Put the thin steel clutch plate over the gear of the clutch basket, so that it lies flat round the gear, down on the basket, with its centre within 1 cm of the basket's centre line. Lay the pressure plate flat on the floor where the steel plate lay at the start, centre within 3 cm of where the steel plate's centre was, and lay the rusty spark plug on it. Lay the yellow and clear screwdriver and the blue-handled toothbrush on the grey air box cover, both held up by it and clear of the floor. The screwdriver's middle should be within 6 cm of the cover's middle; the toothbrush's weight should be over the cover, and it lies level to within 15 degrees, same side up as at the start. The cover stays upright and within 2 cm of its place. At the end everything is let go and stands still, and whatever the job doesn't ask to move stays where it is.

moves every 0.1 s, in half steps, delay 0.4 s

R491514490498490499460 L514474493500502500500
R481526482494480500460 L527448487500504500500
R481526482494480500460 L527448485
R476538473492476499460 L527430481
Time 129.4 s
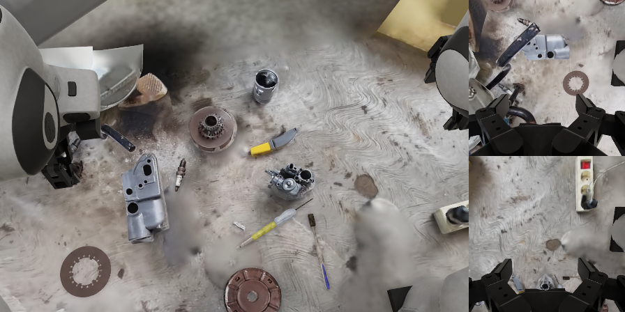C567 R586679351502600499521498402085e608592236 L434677325500600499516499401085e456592209

R475546471491472501472 L524420477
R472554467489468500484 L522410477
R468558466488466502500 L517402479
R466558467488466502500 L514400480
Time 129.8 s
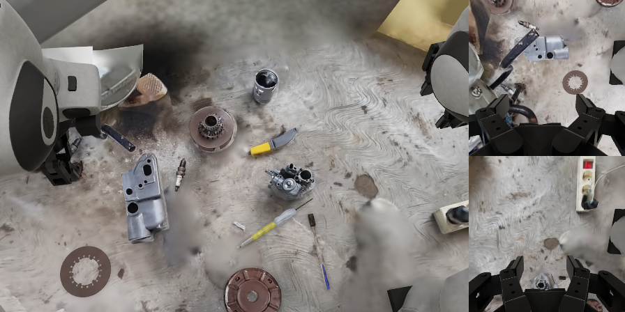C567 R584681349503600498528497404044e609592236 L436670325499600500514500401085e456593207

R465558469488466504500 L511400483
R472546478490474503500 L512426487
R471548476490474504500 L510428487
R467552474487470506500 L508424486497496497500
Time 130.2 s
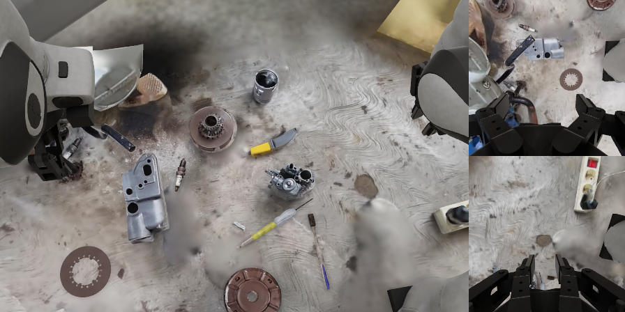C567 R580687345504600494543493410028e611591237 L437657322499600500514500401085e456595203

R463556468487468506500 L509416484
R455566461484462507500 L506408485497496497500
R451574455482456508500 L506406485497496497500
R446580451481452510500 L504416489497496497500
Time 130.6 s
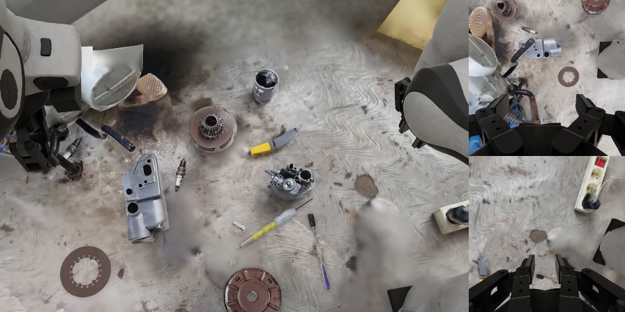C567 R576692341505599491555490417028e613591240 L437645321498600501514501401085e456595203

R445584448479450509500 L504428491497496497500
R445584448478450511500 L501456496495496496500
R448584447478450511500 L502478501493496495500
R448582447478452511500 L500496504493496495500
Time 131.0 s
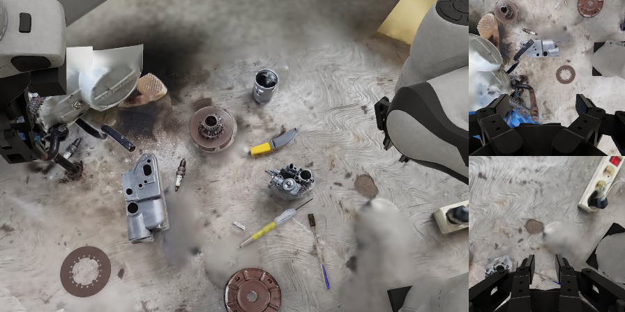C567 R570700336506599486572486431028e613589245 L437631318498600502514502401085e456595203

R450582448478452513500 L502502505493496495500
R451580446478452513500 L502504505493496495500
R451580446480452513500 L502504505493496495500
R452580447479452515500 L501502507493496495500
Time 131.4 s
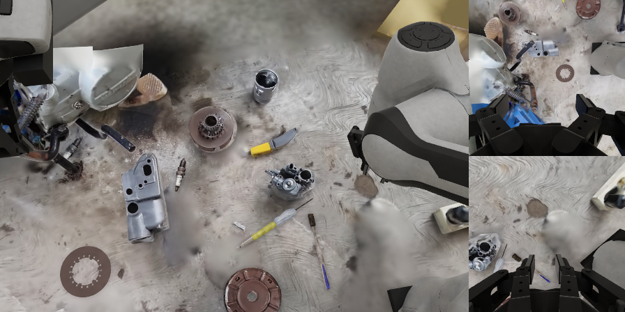C567 R563710328507598480587484454028e612586253 L437625317498600503514503401085e456595203

R452580447479452515500 L503500508495498496500
R455582445479454515500 L502498505
R456580448479456515500 L503496503
R469562464483468510500 L503496499
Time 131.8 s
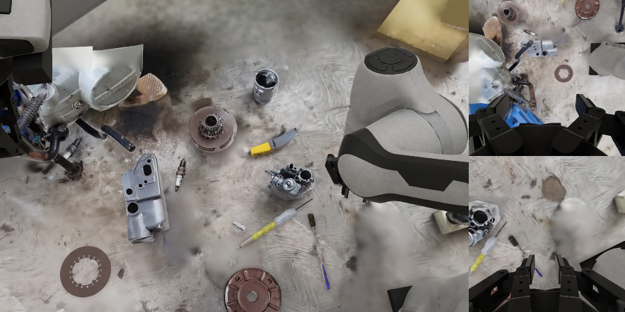C567 R555720321507596473597487479028e607584263 L437626317499600501516501401085e456594204

R471558469484472509500 L501498496
R473550476486476507500 L501500496
R473542483488480508500 L500500496
R476542484491484507500 L501502496
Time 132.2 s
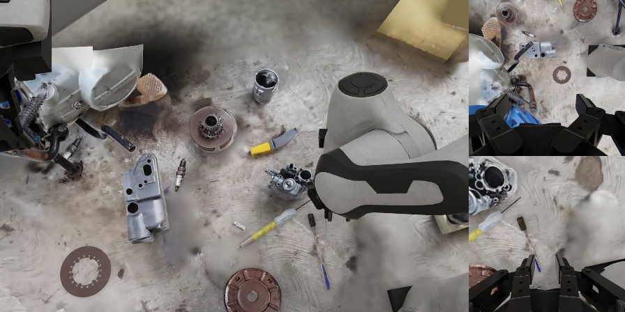C567 R549729313507594467600493502028e600584272 L438626318500600499516499401085e456593206

R479542487491488505500 L501502496
R483540489491490505500 L501502496
R485536490492492503500 L501502496
R486534492495494502500 L501502496
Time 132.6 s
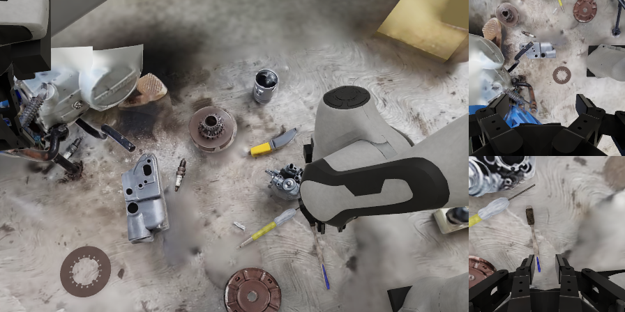C567 R546734310508593464599497514028e594584278 L438625318501600499516499401085e456593206

R488534493495496502500 L501502496
R490534494 L501502496
R490534494 L501502496
R491528496 L501502496
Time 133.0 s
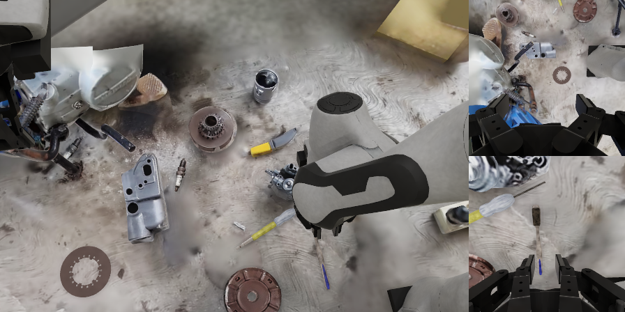C567 R545738308508592462598499518028e590585282 L438625318501600499516499401085e456593206

R491522496 L501502496
R491518496 L501502496
R491514496 L501502496
R491514496 L501504498
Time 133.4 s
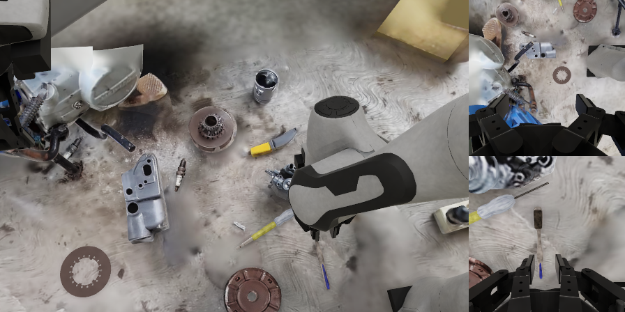C567 R545741308508592462598499519028e587586284 L438625318501600500516499401085e456593206

R493512497 L501504498
R496510499
R498506499
hold
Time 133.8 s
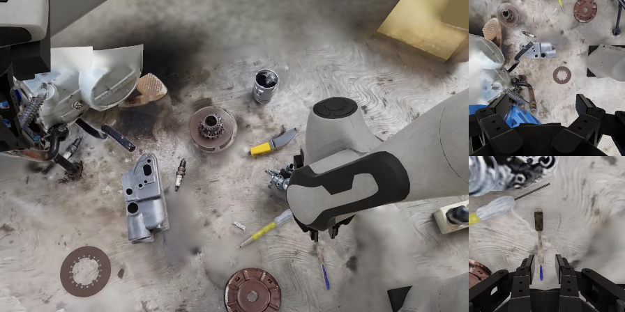C567 R544742308508592461598500519028e585587285 L438625318500600500516500401085e456594205

hold
hold
hold
hold
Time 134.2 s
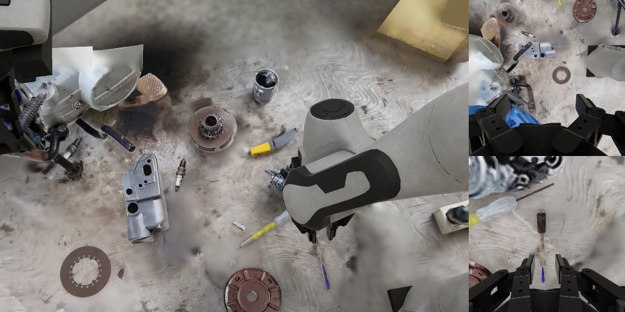C567 R544743308508591460598500519028e584587286 L438626318500600500516500401085e456594205

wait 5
R497504501
R493512501
R493514501
R496520500
R498526499
R500532500
R500536500
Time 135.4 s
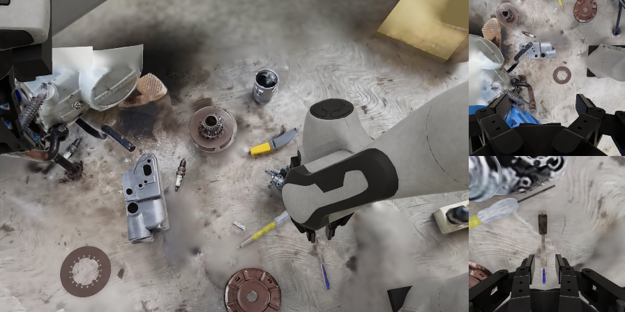C567 R543744308507592461598501519028e583587287 L438626318500600500516500401085e456594205

R500532500
R500530500
R497528501
R497524501
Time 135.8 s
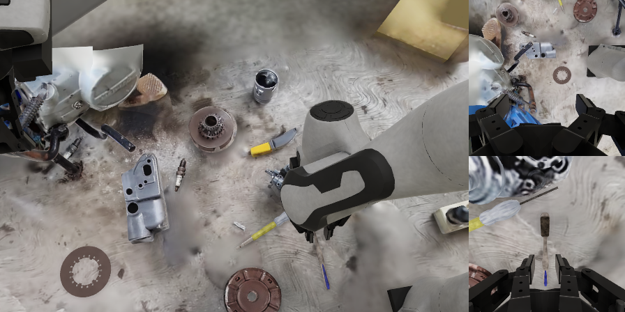C567 R542745308506592461598501519028e582588288 L438626318500600500516500401085e456594205

R497520501
R497516501
R497514501
R497514503
